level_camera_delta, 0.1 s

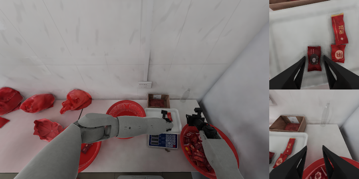R 428 730 368, 0 57 82, 100 0 0, 45. L 213 812 336, 9 91 40, 98 0 -22, 52. Base. Camera 912, 0 75 66, 100 0 0

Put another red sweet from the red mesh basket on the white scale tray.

R500500500500500500501 L493503483496500502499 B500500500
